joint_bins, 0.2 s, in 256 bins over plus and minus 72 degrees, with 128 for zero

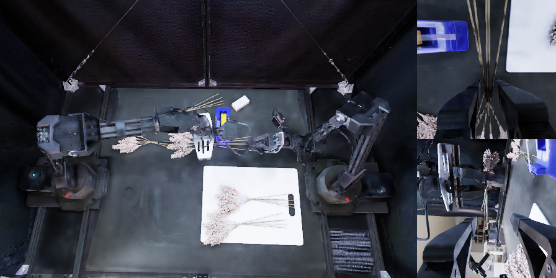R joints -53 21 67 -53 -91 86, 126 -147 119, -3 100 2, 10 2 -99, 42. L joints 16 21 -7 -3 61 13, 122 -10 118, 2 -24 -97, -100 -5 0, 15. Camera -168 -18 971, 34 1 -94, 2 -100 0

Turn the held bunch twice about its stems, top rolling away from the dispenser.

129 129 128 129 127 127 129 128 128 128 128 128 127 0
